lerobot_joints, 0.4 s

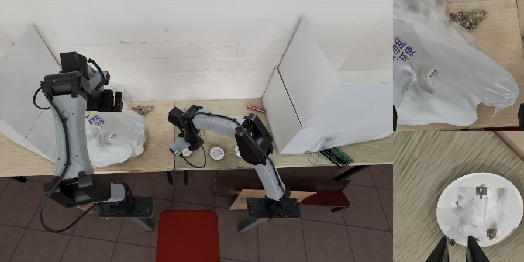R joints 54 127 102 -65 0 -79, 255 43 33, 1 0 -100, 74 67 1, 17. L joints 12 76 98 -83 6 10, 274 341 306, 49 0 -87, 1 -100 1, 98. Camera -186 41 867, 54 -2 -84, 0 -100 3
{"right_j1.pos": 53.7, "right_j2.pos": 126.6, "right_j3.pos": 101.8, "right_j4.pos": -64.6, "right_j5.pos": 0.4, "right_j6.pos": -78.9, "right_grip.pos": 17, "left_j1.pos": 12.4, "left_j2.pos": 76.3, "left_j3.pos": 98.2, "left_j4.pos": -83.3, "left_j5.pos": 6.3, "left_j6.pos": 10.3, "left_grip.pos": 100}

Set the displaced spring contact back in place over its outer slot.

{"right_j1.pos": 54.1, "right_j2.pos": 126.5, "right_j3.pos": 101.2, "right_j4.pos": -64.3, "right_j5.pos": 0.3, "right_j6.pos": -78.0, "right_grip.pos": 17, "left_j1.pos": 12.4, "left_j2.pos": 76.3, "left_j3.pos": 98.2, "left_j4.pos": -83.3, "left_j5.pos": 6.3, "left_j6.pos": 10.3, "left_grip.pos": 100}
